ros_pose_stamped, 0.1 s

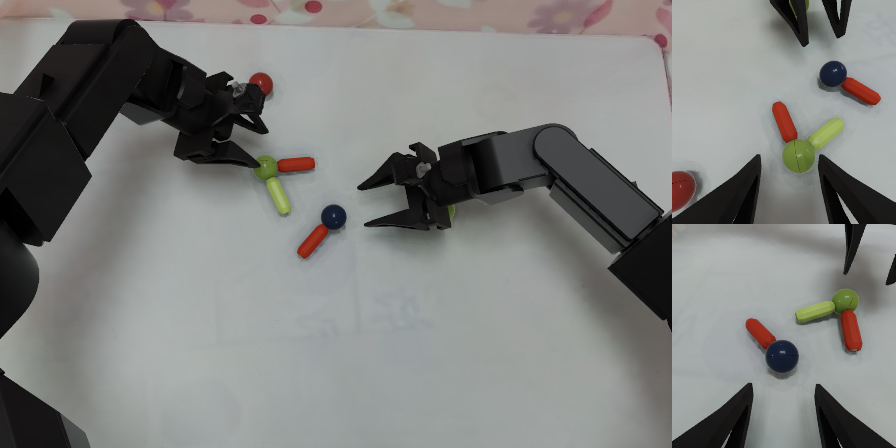R 401 -16 47, -7 84 -54, 100 9 0, 47. L 484 128 60, -21 -68 -70, -96 26 4, 45. Camera 201 100 790, 23 -9 -97, -8 -99 7
right_pose: {position: {x: 0.4006, y: -0.0158, z: 0.0466}, orientation: {x: -0.593, y: -0.648, z: -0.324, w: 0.351}}
right_gripper: {position: 0.0467}
left_pose: {position: {x: 0.4840, y: 0.1283, z: 0.0605}, orientation: {x: 0.566, y: -0.729, z: 0.220, w: 0.316}}
left_gripper: {position: 0.0451}

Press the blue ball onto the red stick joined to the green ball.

right_pose: {position: {x: 0.4008, y: -0.0160, z: 0.0469}, orientation: {x: -0.593, y: -0.649, z: -0.324, w: 0.351}}
right_gripper: {position: 0.0475}
left_pose: {position: {x: 0.4724, y: 0.1127, z: 0.0735}, orientation: {x: 0.614, y: -0.706, z: 0.219, w: 0.279}}
left_gripper: {position: 0.0468}
